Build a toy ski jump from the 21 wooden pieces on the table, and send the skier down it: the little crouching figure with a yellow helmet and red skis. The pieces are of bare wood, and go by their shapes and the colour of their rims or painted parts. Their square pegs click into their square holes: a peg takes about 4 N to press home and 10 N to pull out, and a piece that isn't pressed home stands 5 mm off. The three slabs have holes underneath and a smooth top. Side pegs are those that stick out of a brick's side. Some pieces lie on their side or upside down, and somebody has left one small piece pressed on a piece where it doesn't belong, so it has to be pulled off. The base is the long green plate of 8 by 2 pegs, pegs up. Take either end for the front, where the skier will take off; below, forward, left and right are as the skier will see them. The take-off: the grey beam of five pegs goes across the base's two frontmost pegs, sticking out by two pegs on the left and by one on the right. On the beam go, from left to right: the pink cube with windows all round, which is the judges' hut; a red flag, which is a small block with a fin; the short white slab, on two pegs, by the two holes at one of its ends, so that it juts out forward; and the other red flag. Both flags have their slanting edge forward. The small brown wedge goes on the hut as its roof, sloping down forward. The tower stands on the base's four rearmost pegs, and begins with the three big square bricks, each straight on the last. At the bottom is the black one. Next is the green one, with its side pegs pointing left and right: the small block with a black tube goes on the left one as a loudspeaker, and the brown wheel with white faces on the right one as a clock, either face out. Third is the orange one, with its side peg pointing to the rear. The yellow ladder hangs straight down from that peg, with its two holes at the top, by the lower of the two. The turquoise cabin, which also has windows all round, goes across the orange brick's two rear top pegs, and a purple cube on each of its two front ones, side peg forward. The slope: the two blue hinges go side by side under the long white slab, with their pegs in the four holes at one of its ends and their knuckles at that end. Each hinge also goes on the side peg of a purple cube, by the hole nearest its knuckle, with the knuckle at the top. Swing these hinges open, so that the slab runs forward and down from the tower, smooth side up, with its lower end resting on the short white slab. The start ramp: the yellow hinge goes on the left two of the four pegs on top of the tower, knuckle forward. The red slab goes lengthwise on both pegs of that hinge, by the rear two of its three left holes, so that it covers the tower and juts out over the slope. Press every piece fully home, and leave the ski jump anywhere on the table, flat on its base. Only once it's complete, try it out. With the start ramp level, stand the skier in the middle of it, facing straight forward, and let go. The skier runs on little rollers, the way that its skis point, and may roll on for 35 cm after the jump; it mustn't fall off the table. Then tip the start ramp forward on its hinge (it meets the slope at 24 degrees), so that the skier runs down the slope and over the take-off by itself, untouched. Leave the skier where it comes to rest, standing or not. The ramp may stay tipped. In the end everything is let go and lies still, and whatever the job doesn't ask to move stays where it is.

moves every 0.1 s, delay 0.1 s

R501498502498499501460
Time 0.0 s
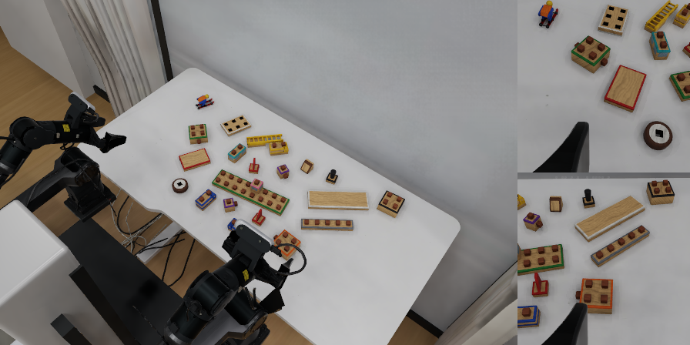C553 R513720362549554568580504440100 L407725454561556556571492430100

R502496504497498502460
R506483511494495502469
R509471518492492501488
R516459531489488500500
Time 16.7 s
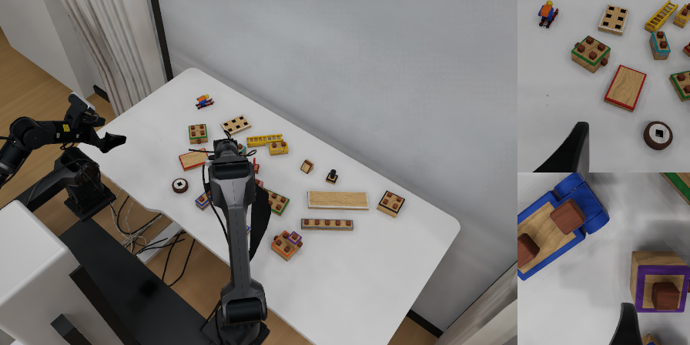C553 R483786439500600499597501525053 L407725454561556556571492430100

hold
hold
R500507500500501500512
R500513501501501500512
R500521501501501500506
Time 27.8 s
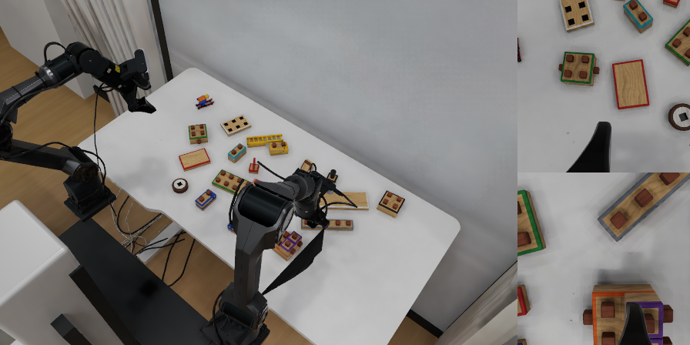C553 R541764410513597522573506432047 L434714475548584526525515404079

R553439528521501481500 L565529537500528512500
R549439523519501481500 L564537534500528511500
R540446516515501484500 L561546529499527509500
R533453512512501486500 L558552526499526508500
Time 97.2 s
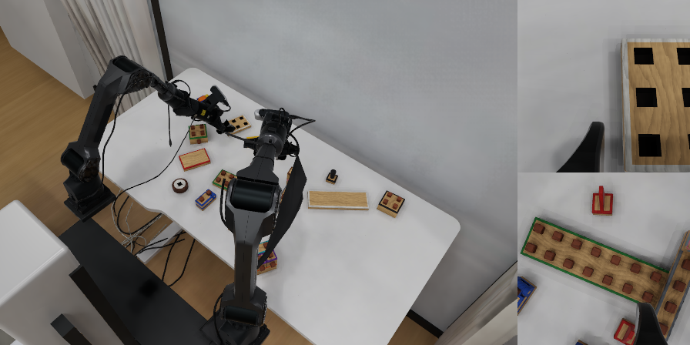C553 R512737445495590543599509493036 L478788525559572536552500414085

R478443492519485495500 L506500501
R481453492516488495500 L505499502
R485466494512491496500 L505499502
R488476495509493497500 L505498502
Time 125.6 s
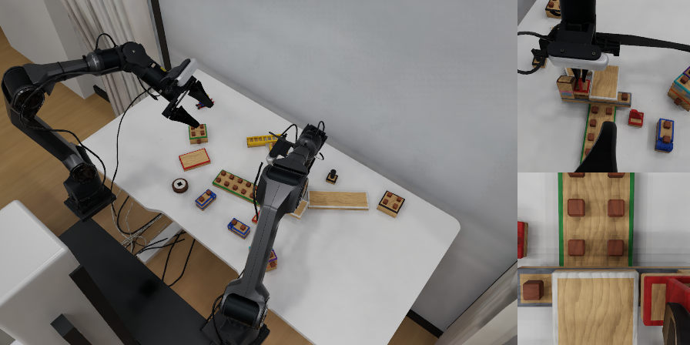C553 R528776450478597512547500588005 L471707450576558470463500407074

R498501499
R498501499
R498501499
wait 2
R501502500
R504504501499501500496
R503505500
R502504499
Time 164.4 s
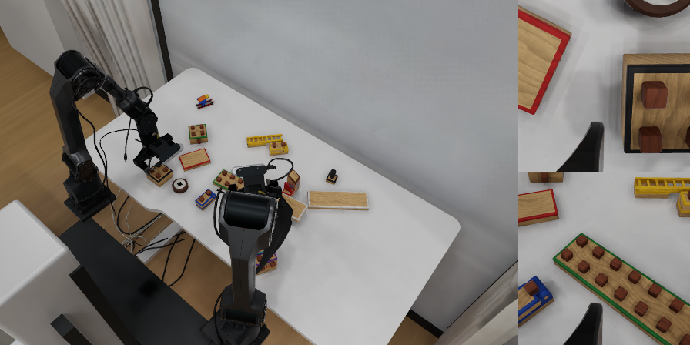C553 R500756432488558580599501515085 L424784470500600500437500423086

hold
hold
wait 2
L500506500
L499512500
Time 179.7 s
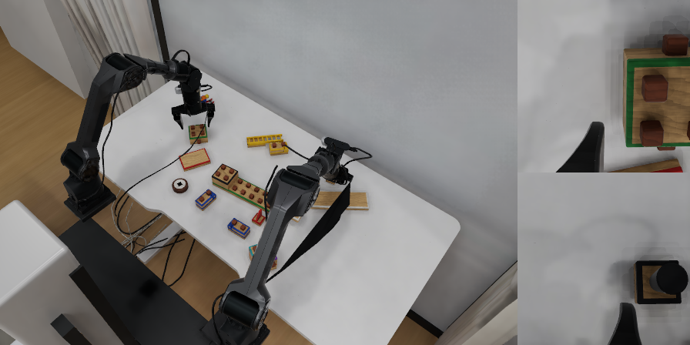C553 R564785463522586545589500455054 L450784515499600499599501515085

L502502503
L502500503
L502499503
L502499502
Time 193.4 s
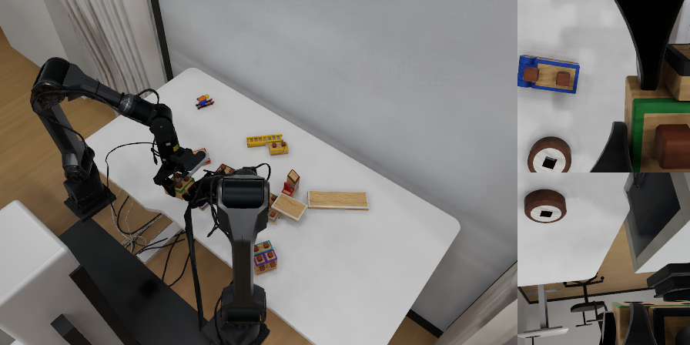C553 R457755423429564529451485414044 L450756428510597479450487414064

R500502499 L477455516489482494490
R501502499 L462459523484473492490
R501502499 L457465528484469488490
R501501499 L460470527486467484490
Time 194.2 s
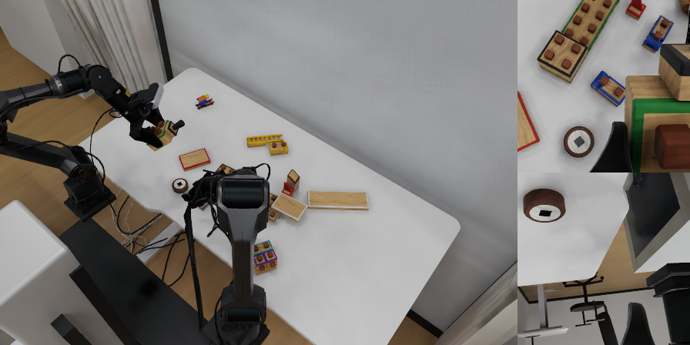C553 R457755423429564529451485414045 L441722449561578491498490401064

L491438541518486496490
L490438542518486499490
L489439541518486500490
L489440541517485501490
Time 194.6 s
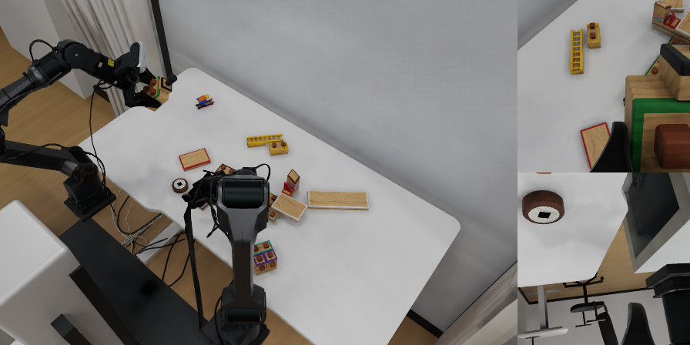C553 R457755423429564529451485414045 L441696463571568521513516402064

L488456537515484502490
L487472534512484503490
L489508524506488504490
L494534515501492504490
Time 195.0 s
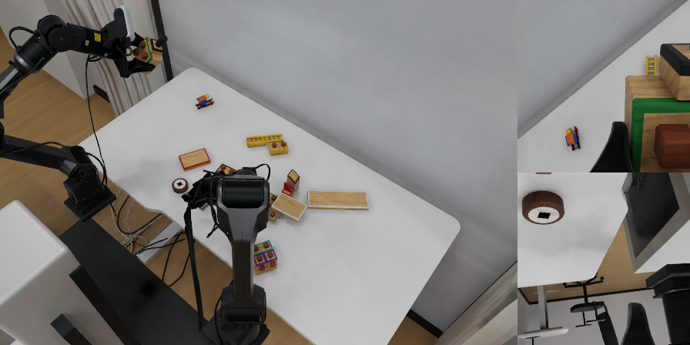C553 R457756423429564529451485414045 L437677474568558544528535411064

L497543508498496504490
L497540504497497504490
L496526504497497503490
L496518503497497503490
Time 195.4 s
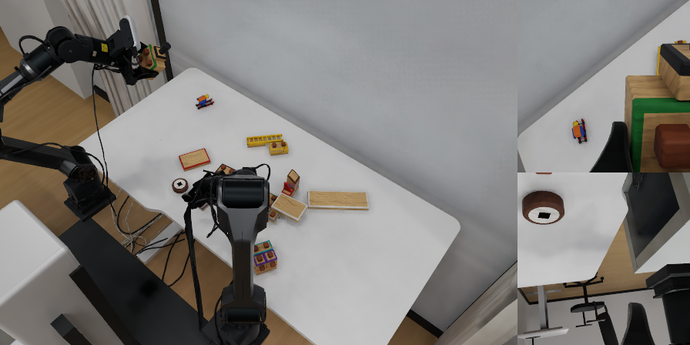C553 R457756423429564529451485414045 L438686476566558547530537412064

R505495498 L496514503497498504490
R511490496 L496514502497498504490
R521480492502496498500 L496514502497498504490
R528472488504493497500 L496514503497497504490
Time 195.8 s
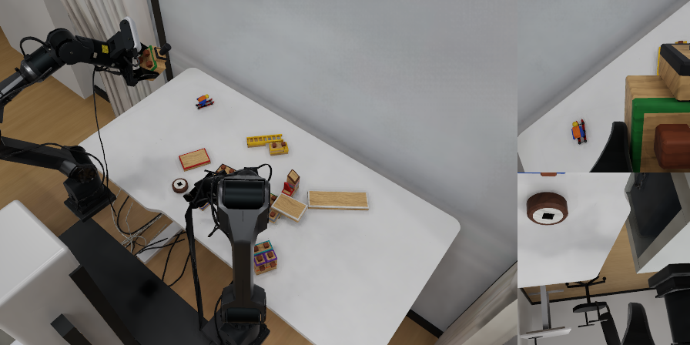C553 R459754423429564530450485415045 L438686476566558547530537412064

R521481493511480490500 L496513502497498504490
R512493501517469484500 L496510502498498503490
R503505509522461479500 L497507501
R499513513523458477500 L499504500
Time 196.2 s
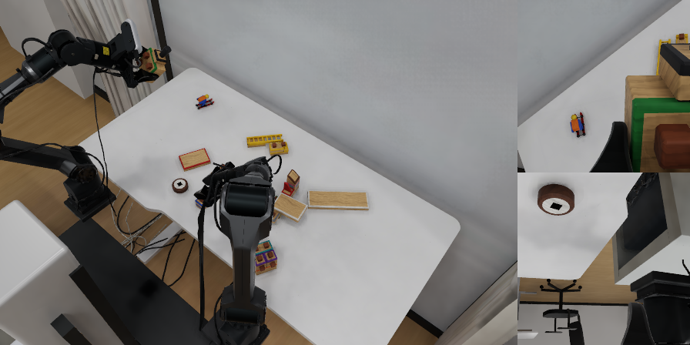C553 R466750422432569524468501405045 L437688477565560547531536412064

R494518515523456477500 L499502500
R493520517523455478500
R492521519523455479500
R491521521524454480500
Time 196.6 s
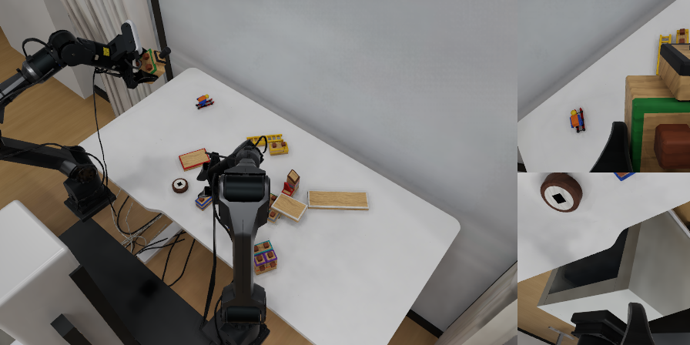C553 R464756428441580512518527405045 L437689477563561547531536412064

R490521523524454480500
R489520526524454480500
R488520528524455481500
R487519530524454481500
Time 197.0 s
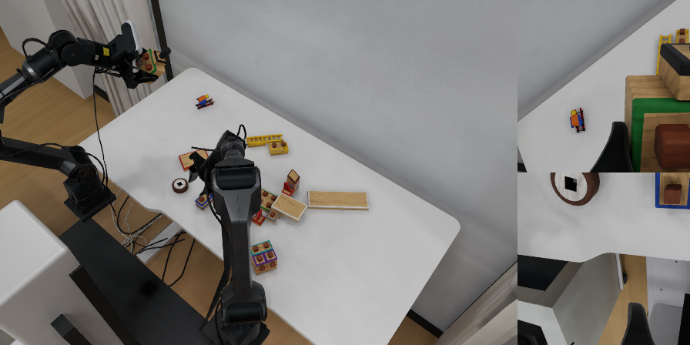C553 R460764434453588505566538436045 L437689477563561547531536412064

R485518531524454481500
R484517532524454481500
R482517532524454481500
R479518533523453482500
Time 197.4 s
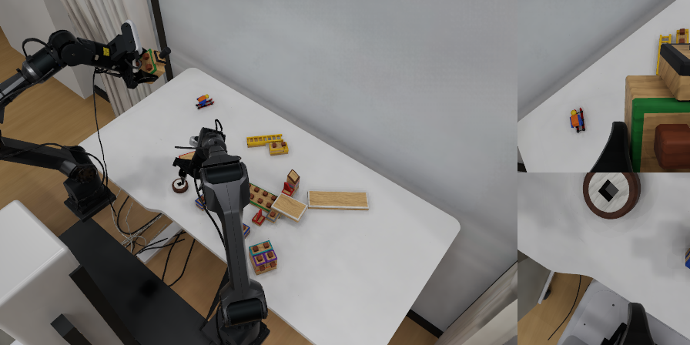C553 R454772442468594507593533486045 L437689477563561547531536412064

R477518533522455482500
R476518532521457483500
R479518528518464485500
R481518526515470488500
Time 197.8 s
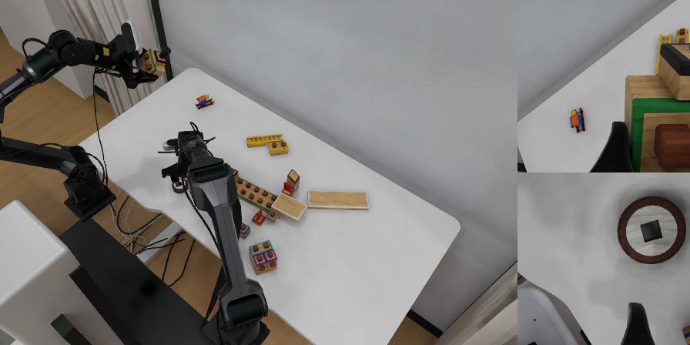C553 R446781451480597513592514538045 L437689477563561547531536412064

R487516520511481492500
R491513516508489495500
R496505512506495498500
R497498510505497499500
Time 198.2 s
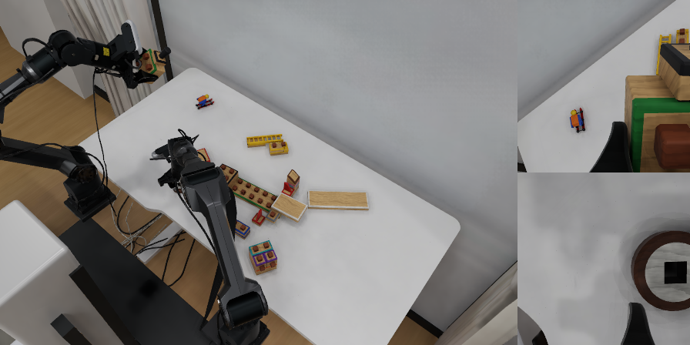C553 R442789454484597517583504556045 L437689477563561547531536412064

R498493509504498500500
R498492508504498500500
R498493508504498499500
R498493507504498499500
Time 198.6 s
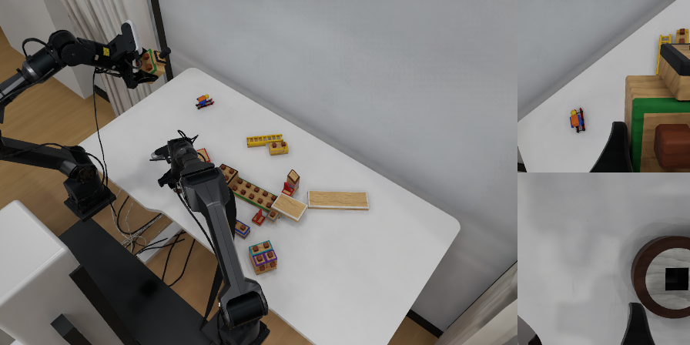C553 R442789455484597518582503557045 L437689477563561547531536412064

R498493506503498500500
R499496504
R499496503
R499497502
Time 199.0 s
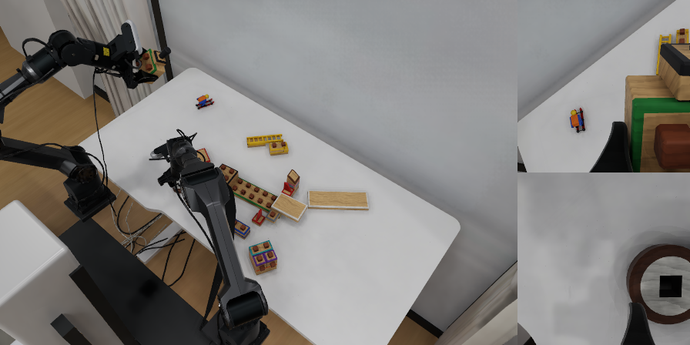C553 R442788457484597520581501559045 L437689477563561547531536412064

R500498501
hold
hold
R499505501500501500529
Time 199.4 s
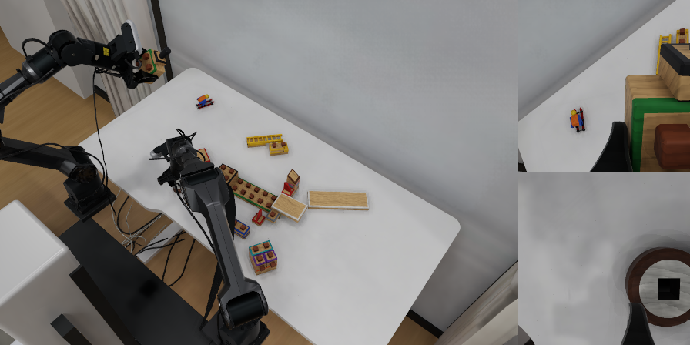C553 R442788457484597520581501559045 L437689477563561547531536412064

R498510503500501500529
R496517505500501500515
R496523504
R496523503
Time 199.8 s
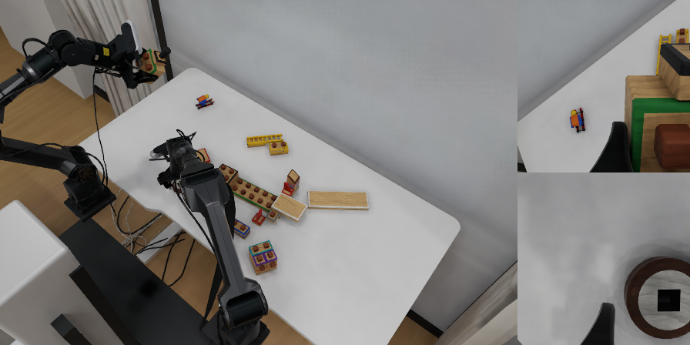C553 R441790458484596521581501559073 L437689477563561547531536412064

R497520502
R497514501
R498511501
R498507500
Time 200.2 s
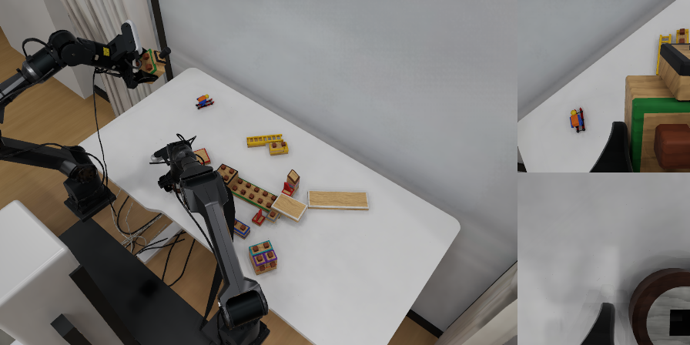C553 R440795459484596521581501559073 L437689477563561547531536412064

R499505500
R499505499
R500504499
R500505498
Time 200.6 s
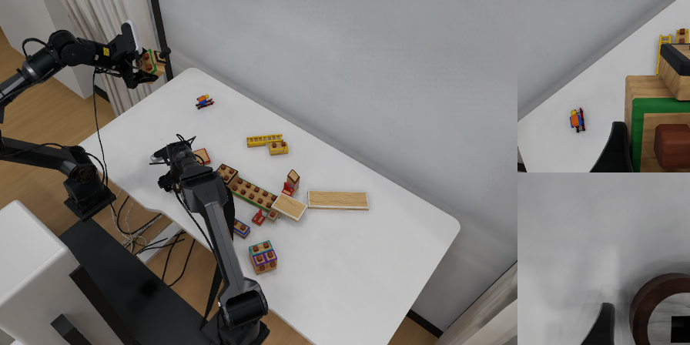C553 R440796460484596521581501559073 L437689477563561547531536412064

R500504498
R500504498
R500503498
R500502499
hold
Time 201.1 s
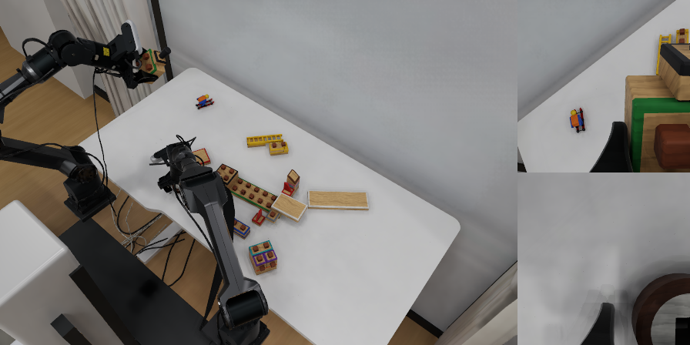C553 R440796459484596521581501559073 L437689477563561547531536412064

R500501499500500500460
R500500500500499500460
R500500500500500500460
R500500499500500500460
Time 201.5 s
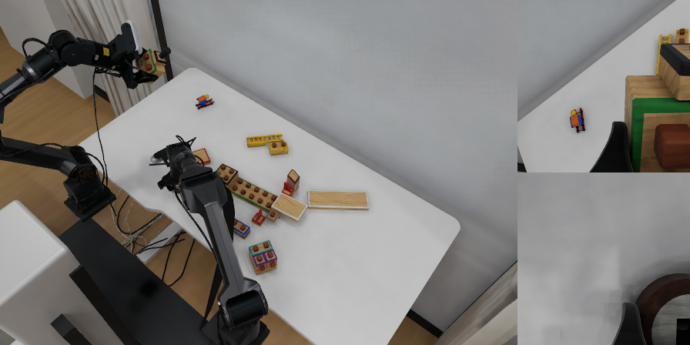C553 R440797459484596521581501559051 L437689477563561547531536412064

R500500499500500500460
R500500499500499500460
hold
hold
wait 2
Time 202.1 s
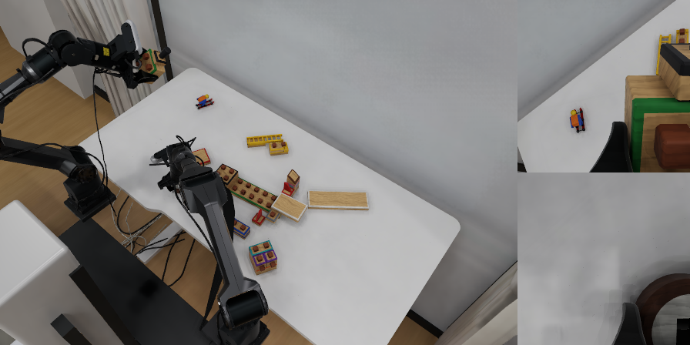C553 R440797459484596521581501559051 L437689477563561547531536412064

R501493500
R501485500
R499471497498508505490
R498459494496515509490
R497454490492528516490
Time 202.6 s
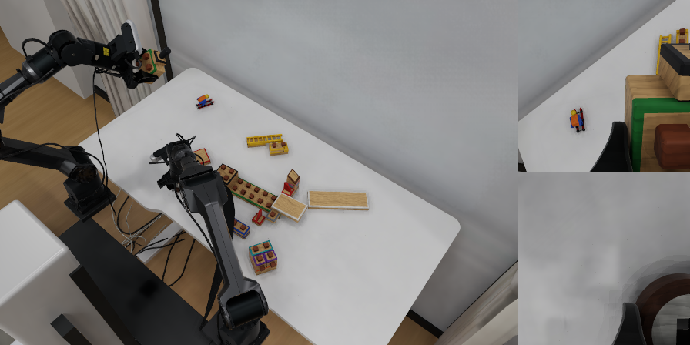C553 R440792459483596521582502557051 L437689477563561547531536412064

R497454486489537521490
R498458484486543524490
R500461484485545525490
R501462487485546525490
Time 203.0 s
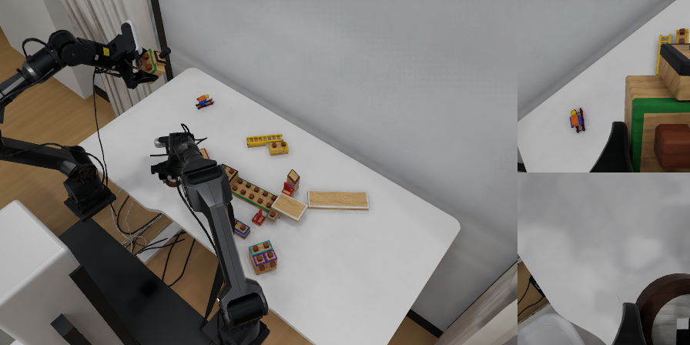C553 R438779453471594518595525521051 L437689477563561547531536412064

R501463488485546525490
R503464489484546525490
R504464489483546525490
R506466490483546525490
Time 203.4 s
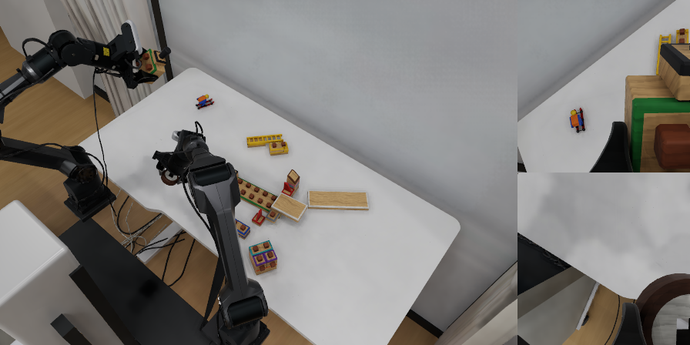C553 R438768447458589519583546468051 L437689477563561547531536412064

R507466490482546525490
R509468490481545524490
R510469489481545524490
R512472489480544525490
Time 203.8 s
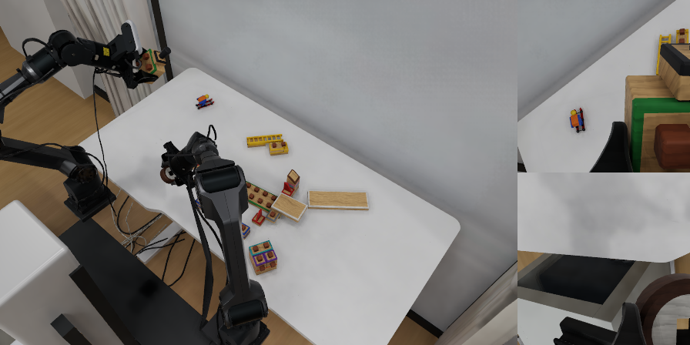C553 R440758441448581525543551425051 L437689477563561547531536412064

R513473490480545525490
R514476491479544526490
R514478491479544526490
R514482492480542525490
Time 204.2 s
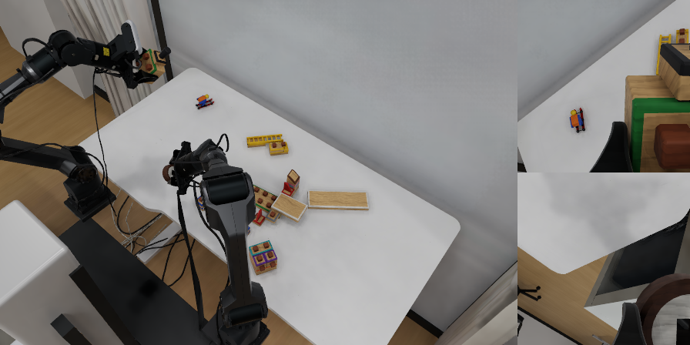C553 R444751436443574534490535407051 L437689477563561547531536412064

R513485493481540524490
R508491499484534521490
R503496504486529518490
R496500509491519512490
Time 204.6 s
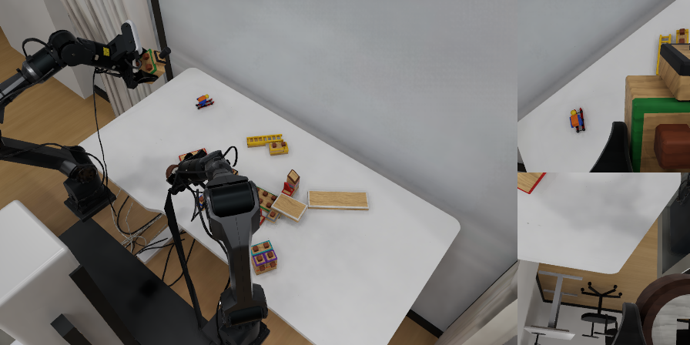C553 R447748434443569544447509416051 L437689477563561547531536412064

R491502512495510507490
R491502509498504504490 L502500503497498500490
R493501506499502503490 L503499505495496500490
R496498505 L504511511488490500490
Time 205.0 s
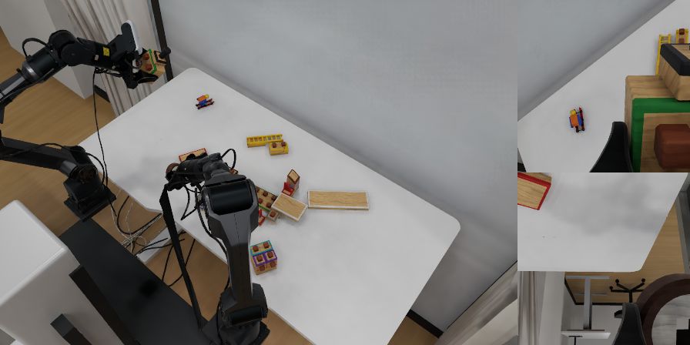C553 R446749436444569547436501423051 L437689477563562547531535412064

R497497504 L506524517481485500490
R498497504 L505544521474478500490
R498497504 L504557521470473499490
R498498503 L500567516467469499490
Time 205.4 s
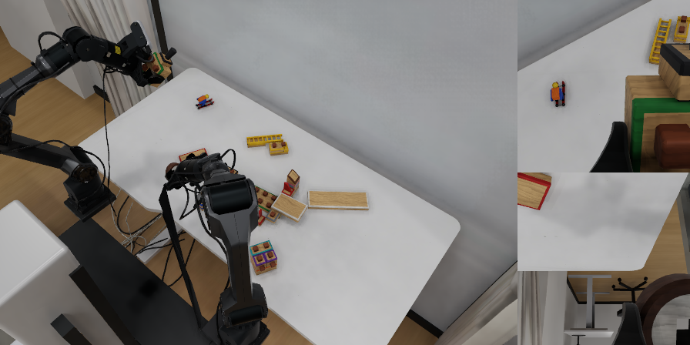C553 R446749436444568547435500424051 L438698482555572543546517413064

R498498502 L497570513467467498490
L494568507467465498490
L492565502468464497490
L490561495469462497490
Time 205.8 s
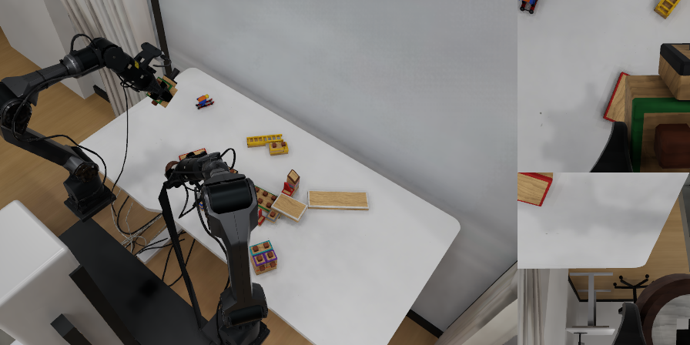C553 R446749437444567548435500424051 L437722485540587530575488434064

L489558489469461497490
L490552482469460498490
L491546476470460498490
L495538469470459499490
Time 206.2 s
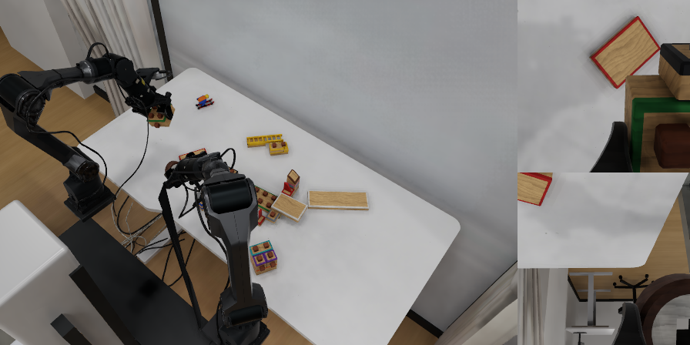C553 R445749437444567548435500424051 L433741481532594513593471479064

L497532464469459499490
L501524457469459500490
L504518451468460500490
L507512446468463501490
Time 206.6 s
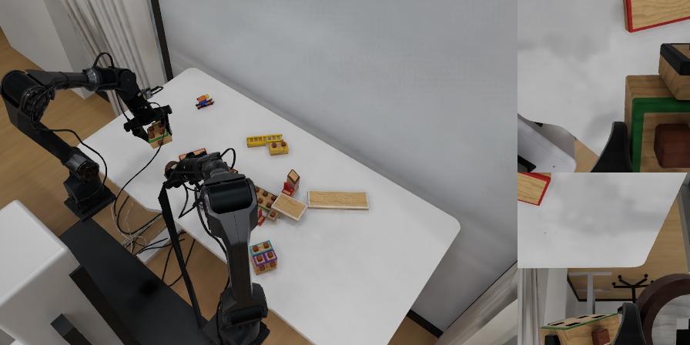C553 R445749437444567548435500424051 L432751469531595496591472532064

L508508444468466502490
L508506448471473502490
L507505453475478502490
L503508465483486502490
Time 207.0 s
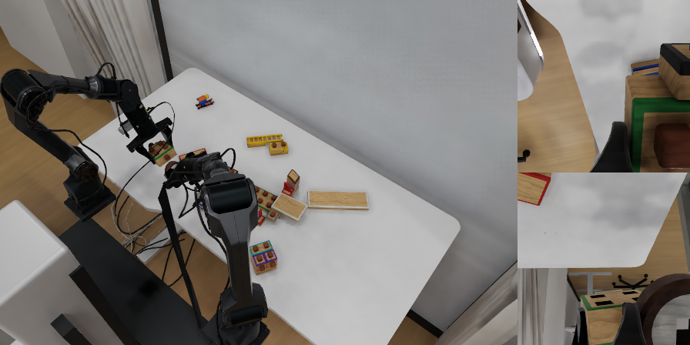C553 R445749437444567548435500424051 L435754454535591479572489569064

L501511476489492502490
L500509488494496501490
L500506494497498501490
L499503496
